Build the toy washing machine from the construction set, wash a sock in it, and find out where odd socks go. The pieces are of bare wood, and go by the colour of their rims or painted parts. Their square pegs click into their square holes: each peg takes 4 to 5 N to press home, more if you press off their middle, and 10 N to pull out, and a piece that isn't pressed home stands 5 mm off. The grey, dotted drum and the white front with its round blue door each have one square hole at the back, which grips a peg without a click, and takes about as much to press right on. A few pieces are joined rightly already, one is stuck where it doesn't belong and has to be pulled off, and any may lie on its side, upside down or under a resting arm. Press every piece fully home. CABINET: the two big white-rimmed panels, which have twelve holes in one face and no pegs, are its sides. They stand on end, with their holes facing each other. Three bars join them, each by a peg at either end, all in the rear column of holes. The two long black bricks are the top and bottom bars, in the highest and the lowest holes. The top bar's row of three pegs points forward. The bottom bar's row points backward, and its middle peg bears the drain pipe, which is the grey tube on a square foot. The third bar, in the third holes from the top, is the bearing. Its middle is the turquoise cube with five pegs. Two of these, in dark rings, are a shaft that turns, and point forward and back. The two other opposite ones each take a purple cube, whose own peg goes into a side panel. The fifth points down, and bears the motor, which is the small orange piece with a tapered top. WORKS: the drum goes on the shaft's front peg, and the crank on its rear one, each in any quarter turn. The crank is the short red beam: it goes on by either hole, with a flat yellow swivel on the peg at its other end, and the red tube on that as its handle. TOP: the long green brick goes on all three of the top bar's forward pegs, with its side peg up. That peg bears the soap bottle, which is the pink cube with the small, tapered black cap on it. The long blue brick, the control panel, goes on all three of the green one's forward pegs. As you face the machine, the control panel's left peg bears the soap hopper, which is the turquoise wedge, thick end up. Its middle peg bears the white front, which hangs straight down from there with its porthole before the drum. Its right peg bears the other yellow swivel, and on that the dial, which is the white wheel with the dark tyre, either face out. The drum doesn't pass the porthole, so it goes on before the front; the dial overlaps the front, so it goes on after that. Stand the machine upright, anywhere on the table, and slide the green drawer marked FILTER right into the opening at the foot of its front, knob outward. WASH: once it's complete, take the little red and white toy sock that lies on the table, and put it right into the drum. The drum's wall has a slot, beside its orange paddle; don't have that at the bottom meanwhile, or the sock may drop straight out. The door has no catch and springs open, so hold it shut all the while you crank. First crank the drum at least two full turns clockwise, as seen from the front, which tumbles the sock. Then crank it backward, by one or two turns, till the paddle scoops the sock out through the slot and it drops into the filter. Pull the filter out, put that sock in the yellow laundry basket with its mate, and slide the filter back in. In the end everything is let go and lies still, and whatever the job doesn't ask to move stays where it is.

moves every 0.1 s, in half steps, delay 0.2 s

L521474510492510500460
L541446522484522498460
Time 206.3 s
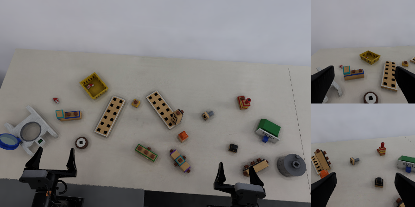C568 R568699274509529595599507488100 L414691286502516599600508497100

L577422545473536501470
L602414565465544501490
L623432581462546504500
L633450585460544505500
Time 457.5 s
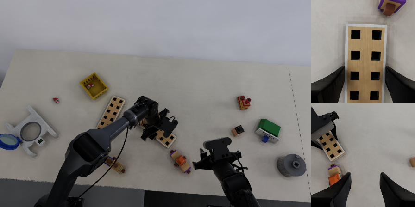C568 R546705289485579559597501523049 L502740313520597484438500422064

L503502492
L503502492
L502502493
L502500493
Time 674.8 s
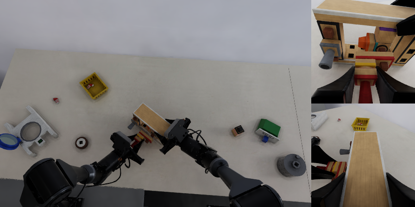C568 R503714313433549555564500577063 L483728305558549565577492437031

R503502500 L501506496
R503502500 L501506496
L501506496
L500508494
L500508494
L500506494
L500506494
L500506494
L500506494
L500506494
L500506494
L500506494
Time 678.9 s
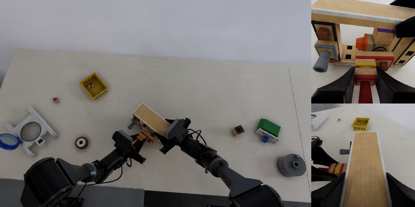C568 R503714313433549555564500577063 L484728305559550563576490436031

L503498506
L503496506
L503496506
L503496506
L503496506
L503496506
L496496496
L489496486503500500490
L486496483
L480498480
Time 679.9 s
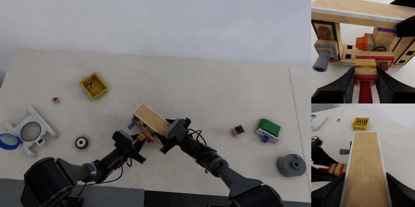C568 R503714313433549555564501577063 L484729305559551563576490436031

L482496479
L483492480
L485490481
L489490489
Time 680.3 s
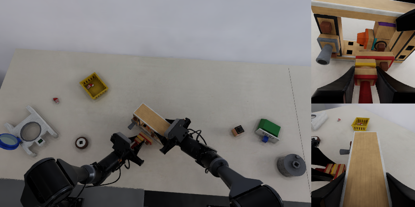C568 R503714313433550555564501577063 L482729303559551563576491436031

L492490491
L496492499
L499492504
L500492506
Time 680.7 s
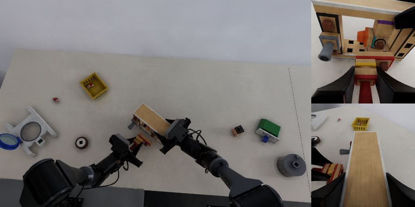C568 R503714313433550555564501577063 L481729302559551563576491436031

L501492504
L499496501
hold
L497498497
L497498497
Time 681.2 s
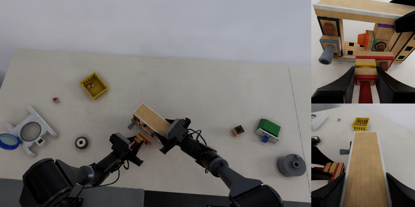C568 R503714313433550555564501577063 L482728303559550563577491436031

L497498497
L497498497
L497498497
L497498497
L497498497
L497498497
L497498497
L497498497
L497498497
L497500497
L497498497
L497498497
L497500497
hold
L497498497
L497498497
L497498497
L497498497
L497500497
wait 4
L506494503507500507490
L513488504511500511490
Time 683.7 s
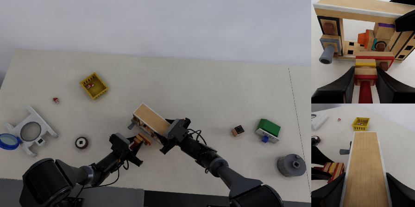C568 R503714312433550555563500577063 L481729302559550563576491436031

L513492510510498510490
L508496514506498506490
L505500511
L506502509
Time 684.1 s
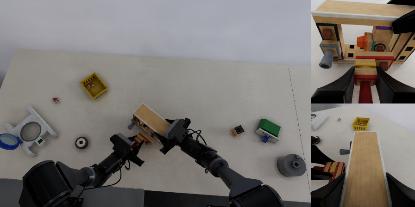C568 R503714312433550555563500577063 L482727303557549566577497436031

L506504506
L503506506
L503506503
L501506501
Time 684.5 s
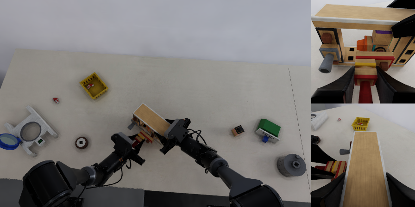C568 R503714312433550555563500577063 L483727304557549566577497436031

L501508501
L501508501
L501506501
L500506503
L500506503
L501506501
L501508501
L501506501
L501506501
L501508501
L501506501
L501506501
L501508501
L501506501
L501506501
L501506501
L501506501
L501508501
L501506501
L500506503
L499506501
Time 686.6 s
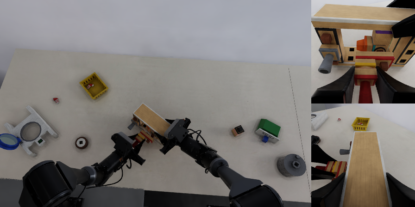C568 R503714312433550555563500577063 L484727304557549566577497436031

L499506501
L500506500
L499510501493498498490
L499514501487498493490
L499514501487498493490
L503510500492498494490
L504508499
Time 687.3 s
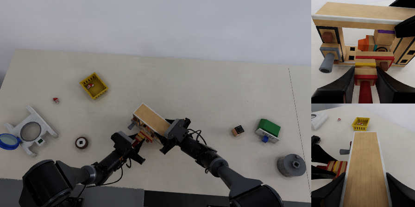C568 R503714312433550555563500577063 L483727305557550565577495437031

L504506501
L504504501
L504504504
L504506504
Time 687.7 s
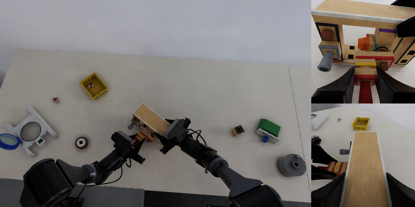C568 R503714312433550555563500577063 L483728305558550565577493437031

L504506504
L504504504
L506502506
L506502506
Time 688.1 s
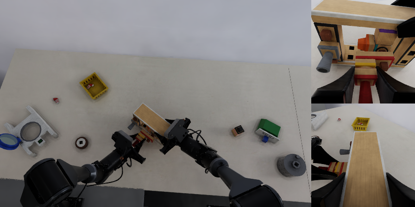C568 R503714312433550555563500577063 L484728305557550564577493437031

L506502506
L506502506
L506502506
L506502506
L506502506
L506500506
L506500506
L499498493504500504490
L493496484508502509490
L489494483508502509490
L483494480507500504490
L485492481
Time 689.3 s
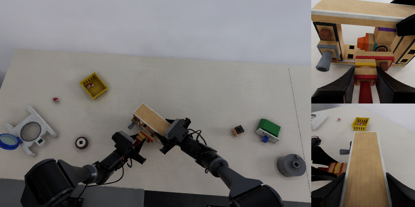C568 R503714313433550555564500577063 L484729304556551565577495437031

L486492483
L488492484
L490492490
L494490494
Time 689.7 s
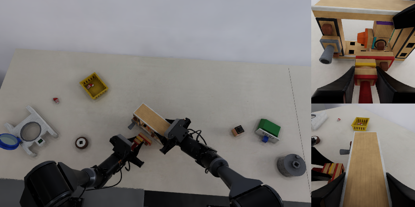C568 R503714313433550555564500577063 L481729302555551566577498437031

L499492501
L501492507
L501494510
L504494507
L503496503
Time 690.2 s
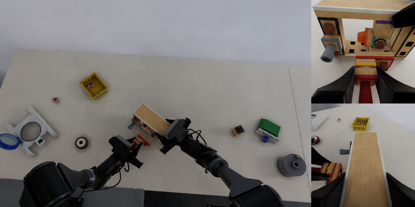C568 R503714313433550555564500577063 L481729302555551566577498437031

hold
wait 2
L503502503493502493490
L507504507486502483490
L510506507481502477490
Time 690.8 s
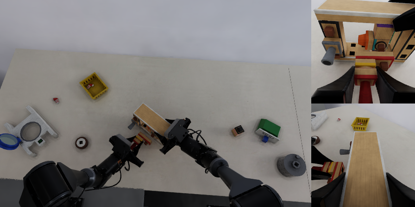C568 R503714313433550555564500577063 L481728302556550566577497437031

L511508506483500483490
L511504506492500491490
L508502506
L504502504
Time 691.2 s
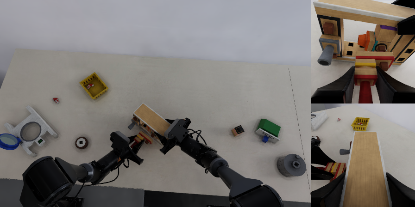C568 R503714313433550555564500577063 L483729304561550562576485437031

L501506501
L500506500
L499506501
L497506500
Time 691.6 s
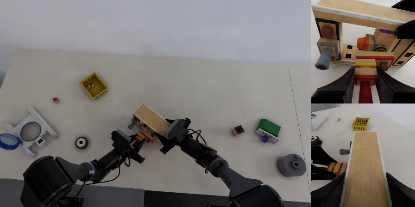C568 R503714313433550555564500577063 L484728305561549562576485437031

L499506499
L499506499
L499506499
L499506499
L499506499
L499504499
L499504499
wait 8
L500500500497500497490
hold
hold
hold
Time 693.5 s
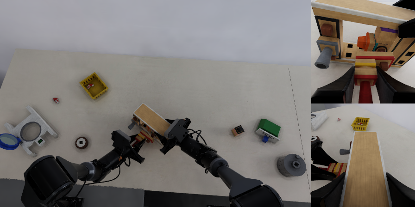C568 R503714313433550555564500577063 L484729304561550561576484437031

L501500501
hold
L503500503
L503498506
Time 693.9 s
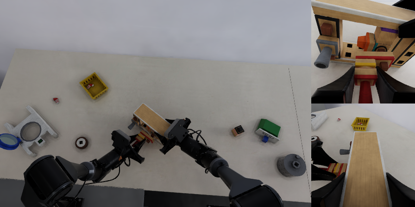C568 R503714313433550555564500577063 L484729304562550561576483437031

L504498507
L506498506
L506498506
L506498506
L506498506
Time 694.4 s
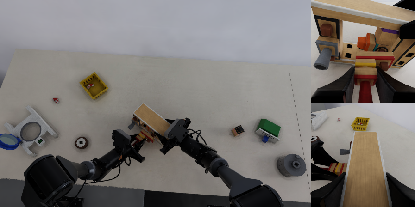C568 R503714313433550555564500577063 L484729305562550561576483437031

L506498506
L506498506
L506498506
L506496506
L506496506
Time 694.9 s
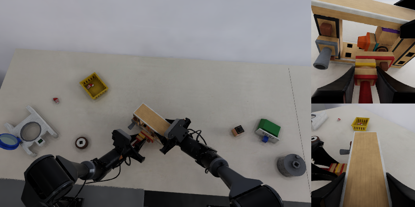C568 R503714313433550555564500577063 L484729305561551561576483437031

L506496506
L506496506
L506496506
L497496494
L492496486503500500490
L490496481
L486496480
L486492483
L488488484
L489486486
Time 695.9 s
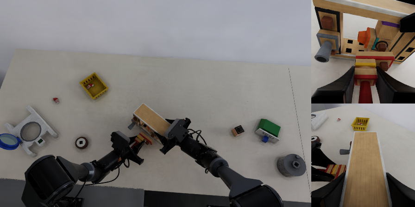C568 R503714313433550555564500577063 L482730303561552560576483438031

L493486490506502497490
L497486494506502497490
L500488503
L503490509
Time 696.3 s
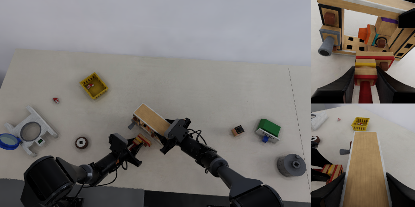C568 R503714313433550555564500577063 L481730301561552560576483438031

L504490510504500499490
L504490507
L503494503
L500496500
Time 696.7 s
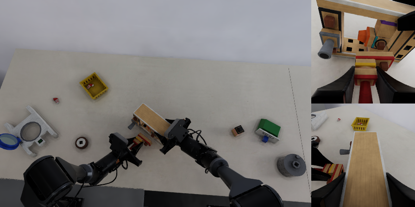C568 R503714313433550555564500577063 L482730302561550561576483437031

L500496500
L499496501
hold
hold
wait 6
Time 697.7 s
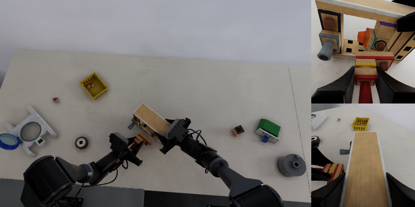C568 R503714313433550555564500577063 L482729302562550561576483437031

L503496506499498499490
L504494510497498497490
L505494511
L507496510
L508498509
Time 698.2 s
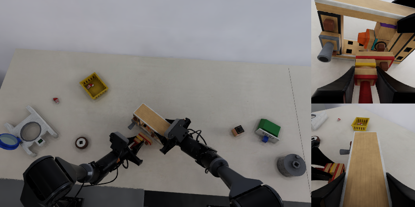C568 R503714313433550555564500577063 L482729303561550561576484437031

L508498506
L506500506
L504502501
L503502500
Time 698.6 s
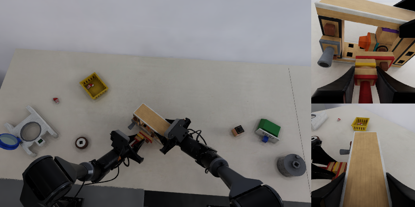C568 R503714313433550555564500577063 L483728304561550562576484437031

hold
hold
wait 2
L503500500496502496490
L506500500494502491490
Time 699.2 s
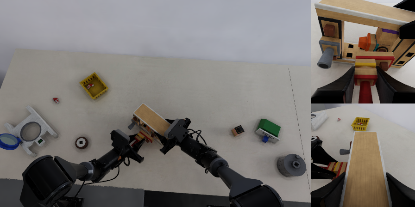C568 R503714313433550555564500577063 L483728305561550561576483438031

L504500499496502493490
L503502500
L504502501
L503502503
